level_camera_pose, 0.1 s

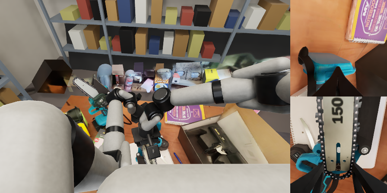R 5 578 276, 1 99 -13, -96 -3 -28, 39. L 26 614 441, 60 78 14, 78 -62 7, 0. Base. Camera 702, 0 72 70, 100 0 0
R501645319501599487404497472039 L506653360560578514578438507000 B500500500

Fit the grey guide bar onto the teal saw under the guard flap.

R501646320501599489404498473000 L506655359559579513579440509000
